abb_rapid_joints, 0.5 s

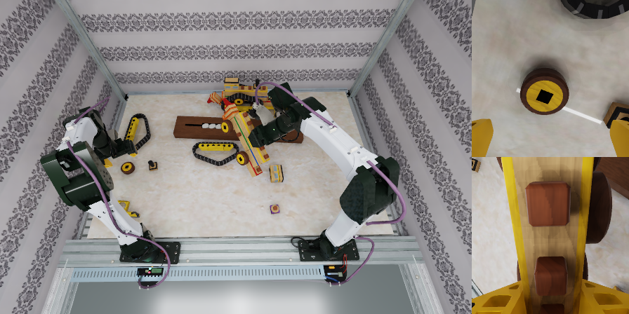R joints 25 99 92 -58 -26 -1, 331 -62 196, 14 55 -82, 58 -72 -38, 31. L joints 29 110 86 -64 4 0, 332 457 77, 4 -3 -100, 44 -90 5, 84. Camera -102 2 848, 49 1 -87, -1 -100 -1
T_ROB_R: MoveAbsJ [25.5,99.1,91.9,-58.3,-25.6,-1.5], vmax, fine, tool0;
T_ROB_R: g_MoveTo 31.4;
T_ROB_L: MoveAbsJ [28.8,110.0,85.7,-64.0,3.5,0.0], vmax, fine, tool0;
T_ROB_L: g_MoveTo 84.2;

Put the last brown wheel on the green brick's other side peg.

T_ROB_R: g_MoveTo 0.0;
T_ROB_L: MoveAbsJ [28.8,112.1,84.9,-63.1,1.2,-1.1], vmax, fine, tool0;
T_ROB_L: g_MoveTo 85.0;
